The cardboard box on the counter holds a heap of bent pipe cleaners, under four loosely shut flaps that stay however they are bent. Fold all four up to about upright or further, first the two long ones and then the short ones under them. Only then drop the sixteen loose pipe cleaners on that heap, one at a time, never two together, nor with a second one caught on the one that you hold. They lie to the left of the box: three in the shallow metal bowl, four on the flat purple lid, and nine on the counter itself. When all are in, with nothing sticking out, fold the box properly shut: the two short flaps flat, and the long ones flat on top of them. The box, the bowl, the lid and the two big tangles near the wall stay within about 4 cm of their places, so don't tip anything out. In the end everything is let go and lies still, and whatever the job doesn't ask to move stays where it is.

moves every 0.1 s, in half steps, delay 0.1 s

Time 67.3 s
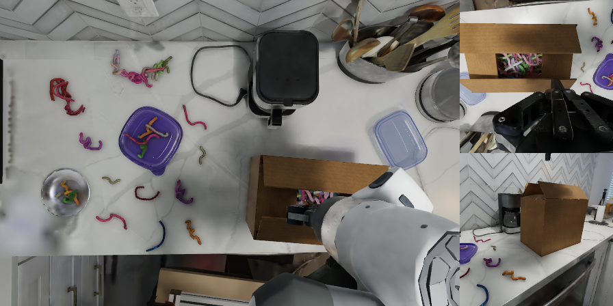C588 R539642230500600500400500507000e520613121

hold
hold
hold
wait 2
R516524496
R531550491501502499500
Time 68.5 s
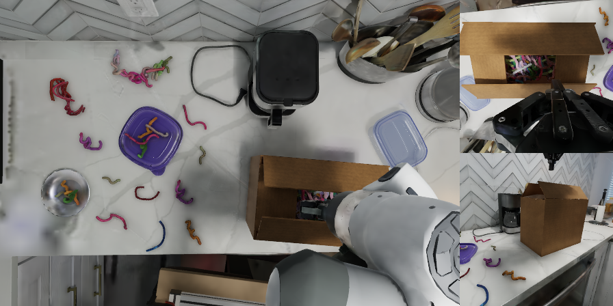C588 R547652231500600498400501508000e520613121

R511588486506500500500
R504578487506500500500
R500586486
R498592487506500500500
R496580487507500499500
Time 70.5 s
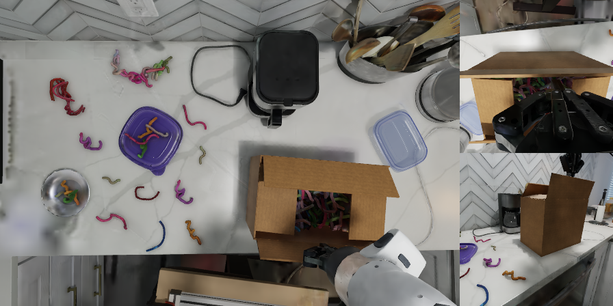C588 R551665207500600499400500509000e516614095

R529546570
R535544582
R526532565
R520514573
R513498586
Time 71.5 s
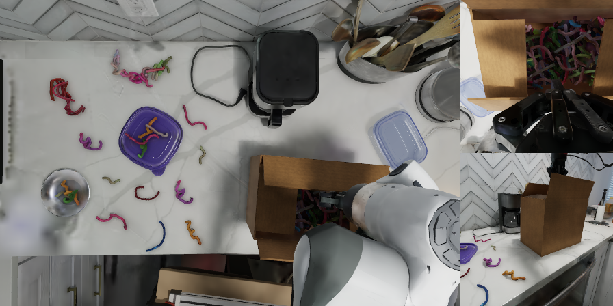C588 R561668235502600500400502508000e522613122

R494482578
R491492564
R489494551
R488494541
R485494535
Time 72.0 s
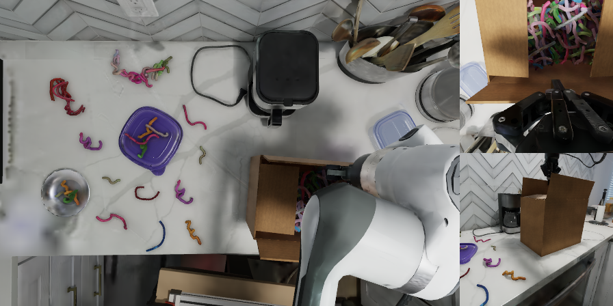C588 R562665246502600499400502508000e525616134

R483494531
R485496530
R485496530
R485496524
R483498520
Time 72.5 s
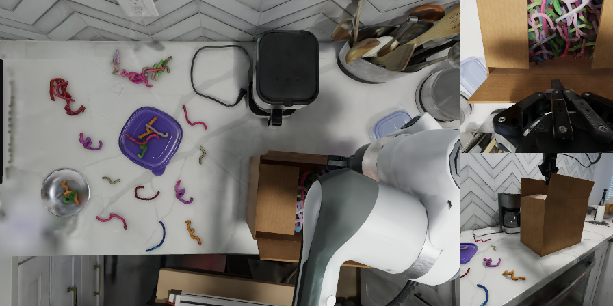C588 R563664250502600499400502508000e525618139

R483498514
R482498510
R482498507
R482498507
R485498507
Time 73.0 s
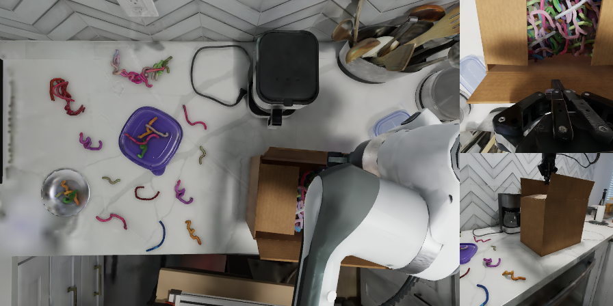C588 R562664251501600499400501508000e526618140

R490500504
R494500503
hold
hold
hold
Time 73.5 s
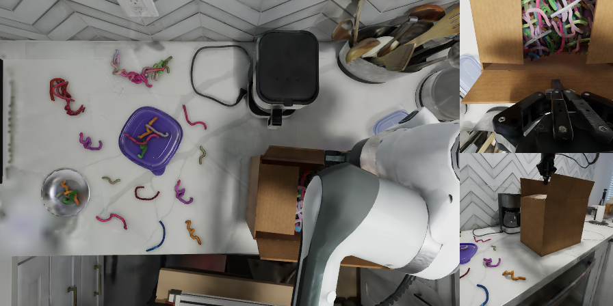C588 R561664252500600500400500508000e526618141

hold
hold
hold
hold
R500516477498498484500
R501530453497498469500
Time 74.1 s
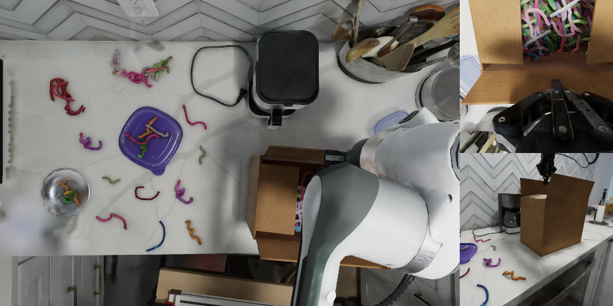C588 R561664252500600500400500509000e525618140

R501544431497498455500
R495550414498498451500
R494554404500498449500
R498556397502496449500
R509564405502496449500
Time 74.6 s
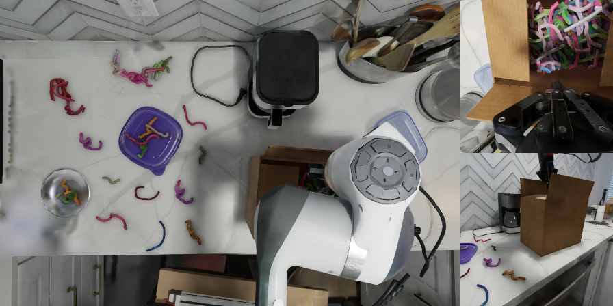C588 R561671244526597495404526509000e521615131

R518572416501494448500
R536580437501494459500
R549584456501492470500
R552574470503494480500
R551534477504494493500
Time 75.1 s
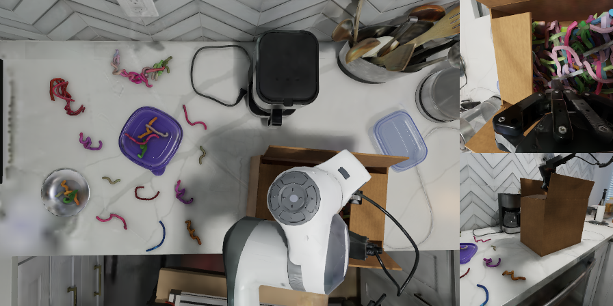C588 R565683234549587493414550508000e519613119

R544496481504494501500
R538452484507494518500
R532426487507492535500
R540412488506490548500
R551410485505490552500
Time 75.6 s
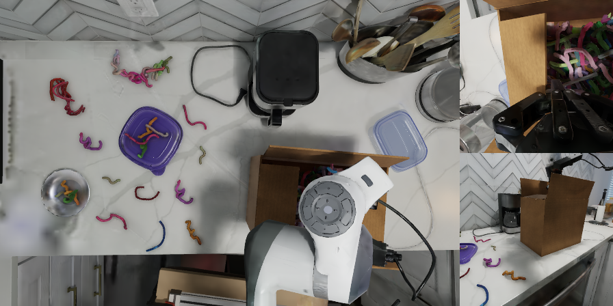C588 R571680232541591495410542511000e520613118

R565422488505490552500
R573436494502490552500
R585460499502490544500
R596476505500490537500
R588490508500492525500
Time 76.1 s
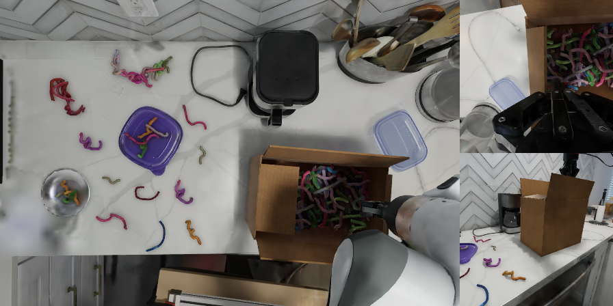C588 R583666228509600500401509512000e524613121

R571498508499492516500
R554500508499492507500
R503508508499492513500
R460514506502492521500
R432520503503492528500
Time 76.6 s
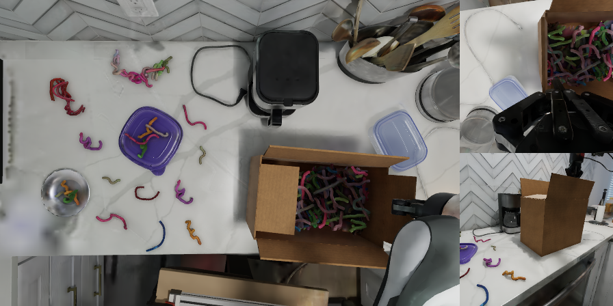C588 R590666230497600500401497512000e529615131

R421522501505492532500
R414528499503492534500
R409532498505494535500
R408536497505494535500
R405536494506496534500
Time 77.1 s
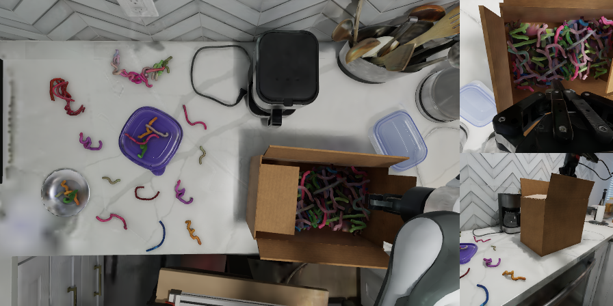C588 R575669233476597502403476510000e529616131

R404536492506496534500
R402538491506496534500
R402540488505496535500
R405542485506498534500
R415554484506498525500
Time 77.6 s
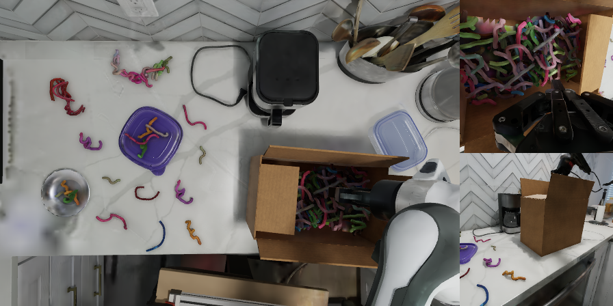C588 R557676235455589503411455509000e528615131

R423566484506498514500
R429576486509498506500
R449558486508498500500
R459520485508498497500
R470484485508500491500
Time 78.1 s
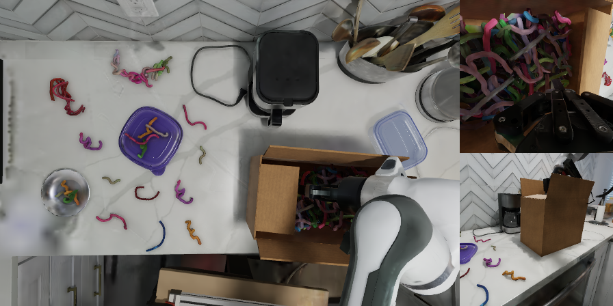C588 R544686235447585501416447509000e527615129

R474450486507500476500
R476430487505502460500
R469422489502502449500
R459418493502502443500
R450428496501502442500
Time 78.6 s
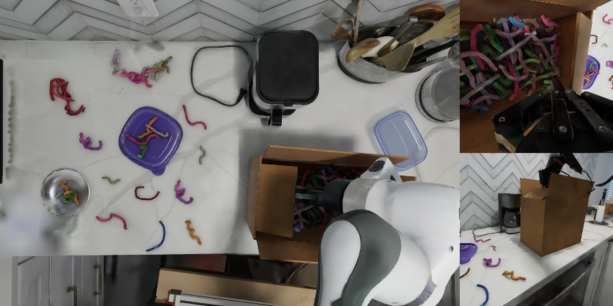C588 R538676234462592501408462508000e523613123

R446440500500502441500
R438460503501502448500
R431474508500500455500
R446486506501500465500
R469494503503500477500
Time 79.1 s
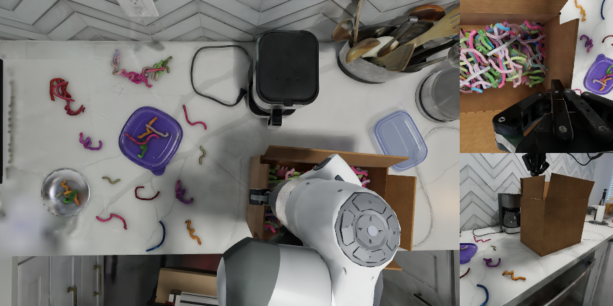C588 R525666235490600499401491508000e518613117

R490498501501500487500
R527456498501502493500
R551412497503500494500
R549420495
R541446498
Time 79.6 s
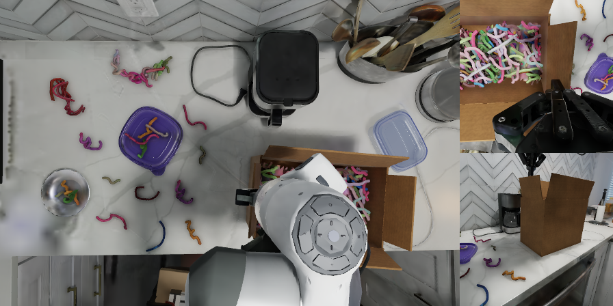C588 R521658235498600500400498509000e517613118

R527482501
R521502504497496494500
R520508503497496494500
R518506501497496494500
R516502498499494496500
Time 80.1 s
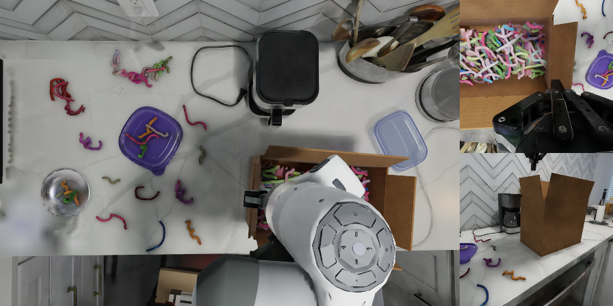C588 R524654235499600501401499510000e518613119

R511498497
R506498497
R503498497
hold
hold
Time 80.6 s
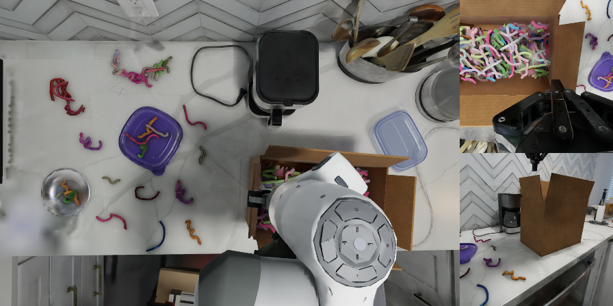C588 R526654235501600500400501508000e518613120

hold
R479496519501502501540
R458492540501502501540
R437488559500502500540
R423494573499500501540
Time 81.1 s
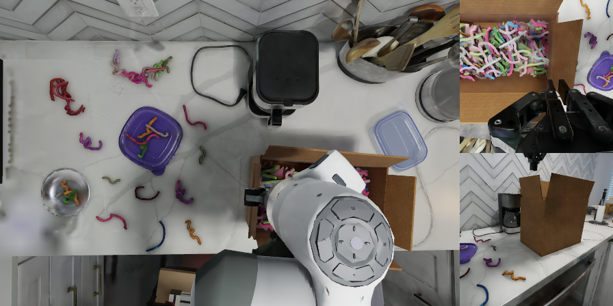C588 R524653237501600501400501507017e518613121

R417498581499498501533
R420502584499498501523
R424512583499496501514
R427522583499494501500
R430528580499494499500
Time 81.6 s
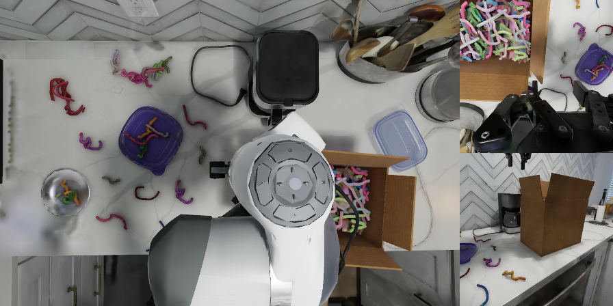C588 R511653249500600501400500501055e517616134

R433540574499494499500
R434550570499492499500
R435558566500492500500
R438566563503492500500
R441570560504490501500
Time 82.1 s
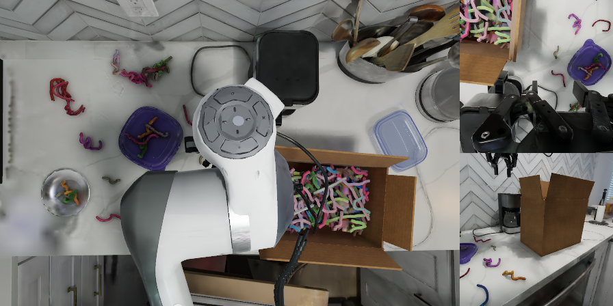C588 R501661259500600498400500493055e515620145

R444572557506490500500
R445576553504488499500
R447580549504486499500
R449584546503486500500
R451586541504484501500
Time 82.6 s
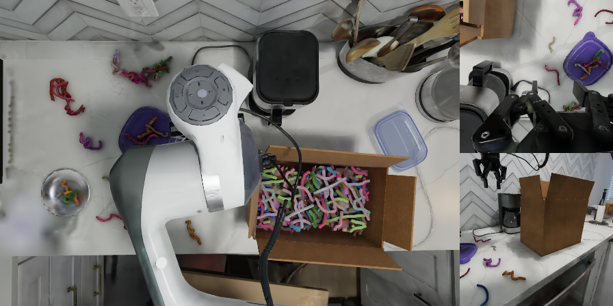C588 R493675268500600498401500486055e514624153

R454590539504484501500
R455590537506486500500
R455592534504486499500
R455592531504484499500
R455592531503484500500
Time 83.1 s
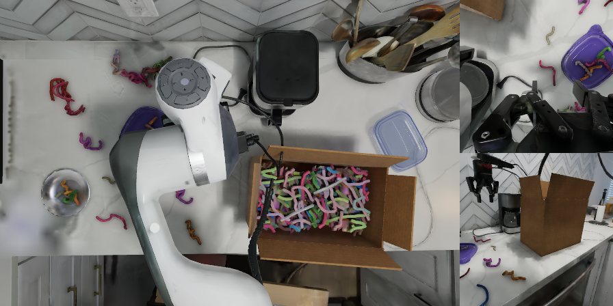C588 R485692275500600498403500476055e512629160

R455592531504484501500
R456592533504486501500
R458586531504486501500
R466564523506490500500
R468554521506494500500
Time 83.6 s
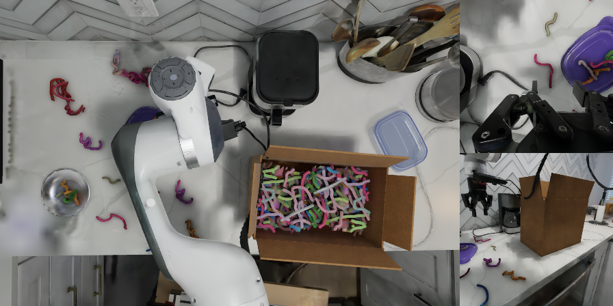C588 R480707280500600498405499468055e510633165

R470544519
R470540519
R472536517
R473532516
R475528517
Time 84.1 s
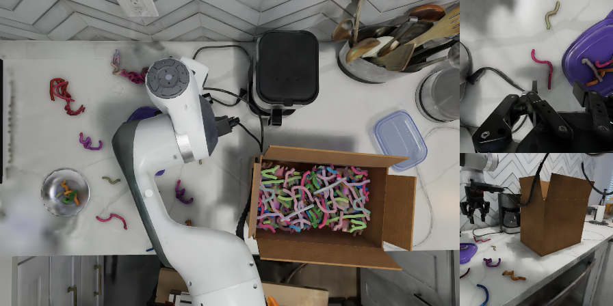C588 R477716283500600498406500465055e509637169

R476524516
R476522516
R475520517
R476520519
R478514517
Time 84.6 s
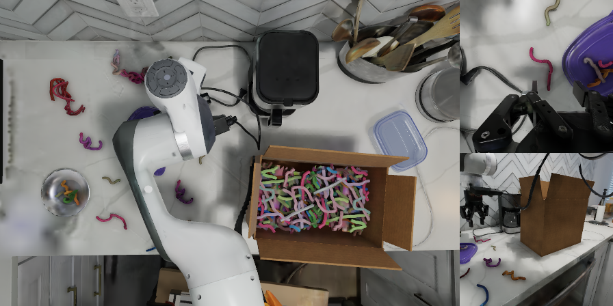C588 R476720284500600498407500464055e509638170

R480510514
R482506513
R482504513
R482504510
R482504510
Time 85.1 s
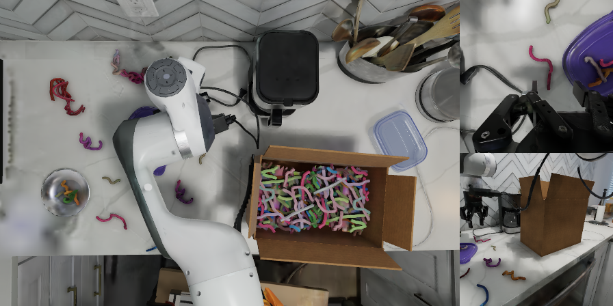C588 R475721284500600498407500464055e508639171

R485504507
R490504504
R496502504
hold
hold
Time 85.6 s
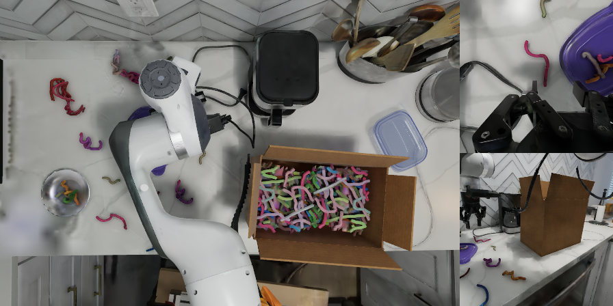C588 R473722286500600500406500465055e508640171

hold
hold
hold
R507530493499498499475
R508554486499498499475
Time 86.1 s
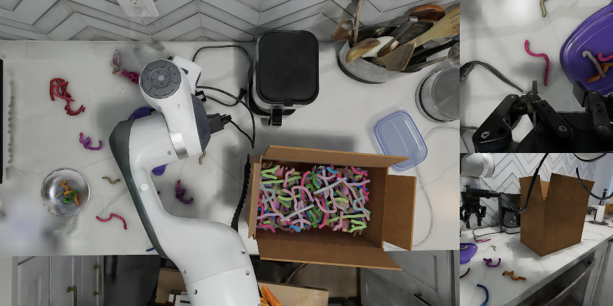C588 R473722286500600501406500465053e508640171

R510570482500498500478
R508558480500498500488
R508550480
R508538483
R508534483
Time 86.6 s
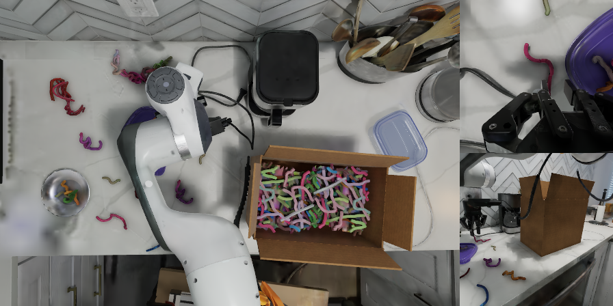C588 R473731285500600500406500465030e508641172

R507532484
R507530484
R507526487
R507524487
R507522487
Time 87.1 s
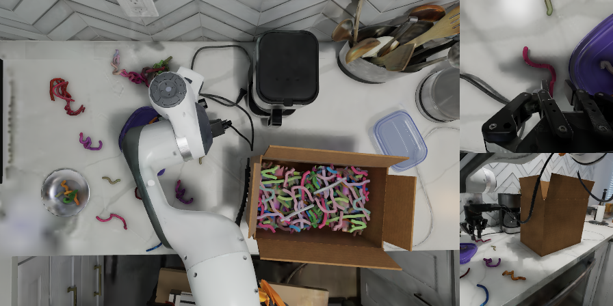C588 R474737285500600501406500465030e508642173

R507522487
R507518487
R507512487
R507506487
R506504489
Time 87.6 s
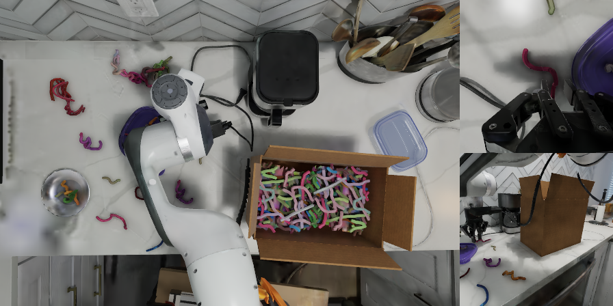C588 R474740284500600501406500465030e508642173

R506502489
R506500489
R506498489
R504494490
R503492491
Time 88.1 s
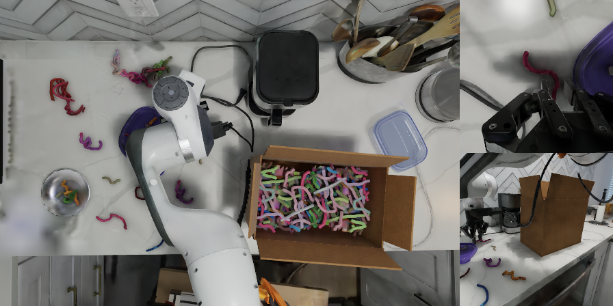C588 R474742284500600501406501465030e508642173

R500494494
R499496496
hold
hold
R497502503
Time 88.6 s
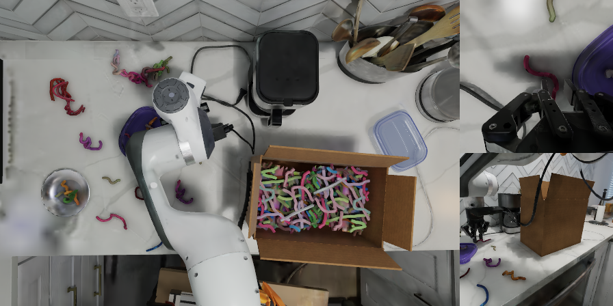C588 R475740283501600501406501465030e508640172

R497502503
R497502503
hold
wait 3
R499502504499500501470
R499502504499500501470
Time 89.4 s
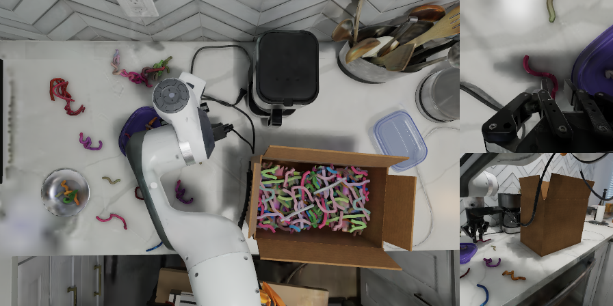C588 R475740283500600501406501465028e508640172

R499502504499500501474
R497502503499500501484
R497502503499500501493
R497500503500500500494
R497500503500500500495
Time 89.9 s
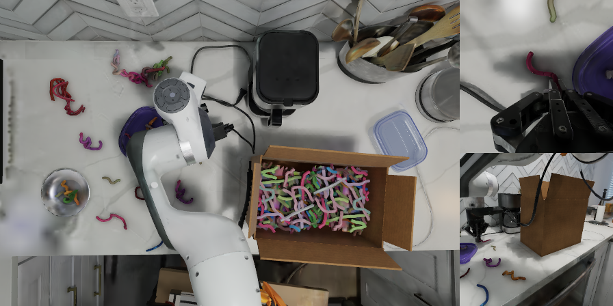C588 R475741283500600500407500464005e508641172

hold
hold
hold
hold
R501454496
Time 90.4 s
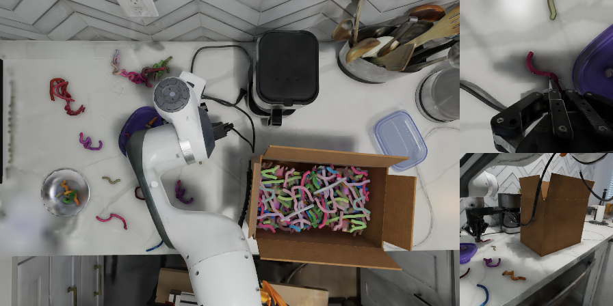C588 R474741283500600501407500464005e508641172

R504408493
R513366484
R520340474
R528332466
R532336459
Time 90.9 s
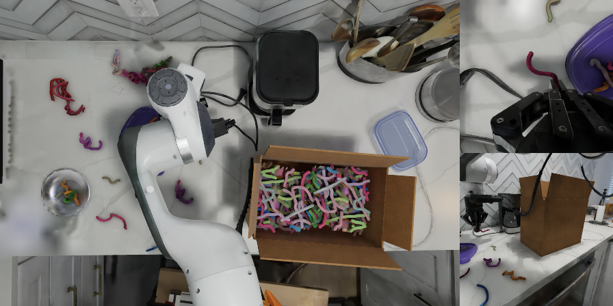C588 R475727284500600501407501464005e509638170

R538344456
R542350454
R546356453
R549358453
R555360450
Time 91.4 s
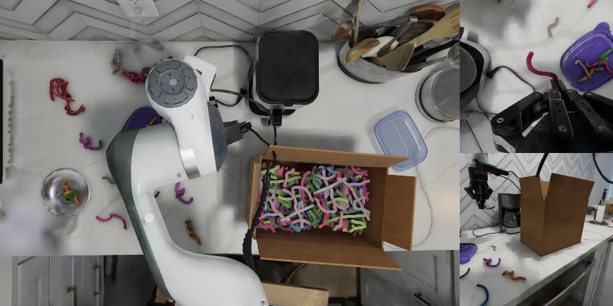C588 R483695278501600501407501464005e511630161

R559362449
R565366446
R569368444
R576376440
R584382437
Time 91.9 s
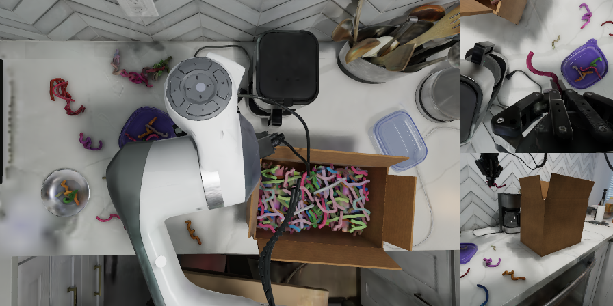C588 R494669270501600501407501464005e514625154

R583406436
R579428437
R574444439
R553466451
R555484444
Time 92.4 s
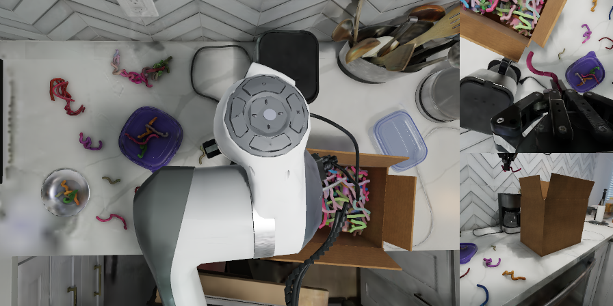C588 R509653261500600501407501464005e517621148

R560498436
R570504423
R557504433
R553518432
R552534430
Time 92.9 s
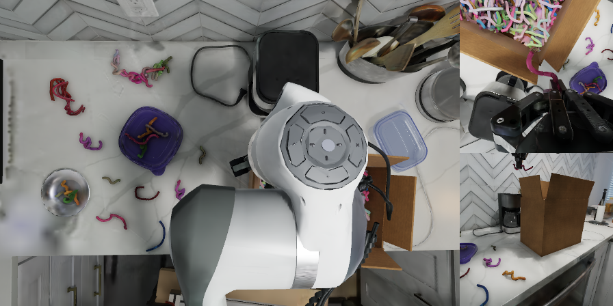C588 R519651253501600499407500464005e519618141

R557550427
R545542437
R543552436
R540560436
R543574433
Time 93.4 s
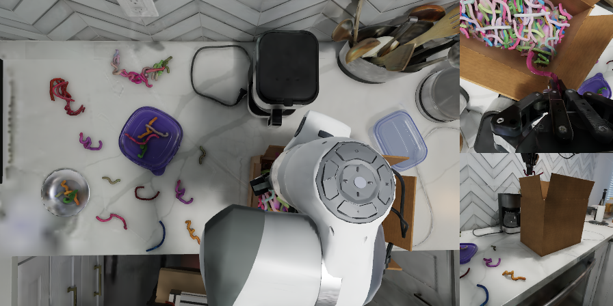C588 R527656245501600499407500463005e519615131

R533560443
R529566445
R528572446
R528580446
R525566452
